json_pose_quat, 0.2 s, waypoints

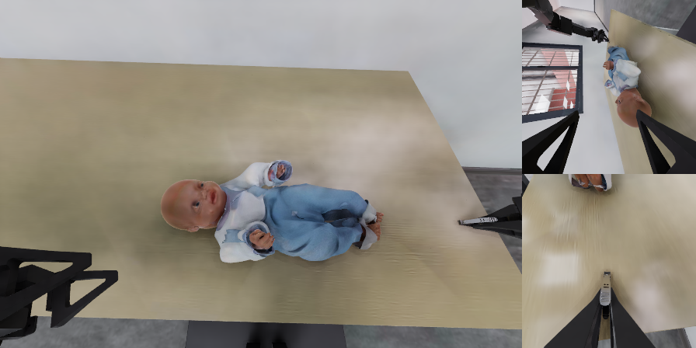R 343 -483 13, 13 70 -71, 98 -18 0, 9. L 237 233 184, 38 -89 -25, -13 21 -97, 85. Base. Camera 217 24 465, 50 -1 -87, -1 -100 1
{"right": {"position": [0.343, -0.483, 0.013], "rotation": [0.245, -0.708, -0.593, -0.294], "gripper": 0.009}, "left": {"position": [0.237, 0.233, 0.184], "rotation": [0.109, -0.172, 0.771, -0.603], "gripper": 0.085}, "base": [0.000, 0.000, 0.000]}

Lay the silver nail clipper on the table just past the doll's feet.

{"right": {"rotation": [0.246, -0.708, -0.593, -0.294], "gripper": 0.004}, "left": {"rotation": [0.109, -0.171, 0.771, -0.604], "gripper": 0.086}}
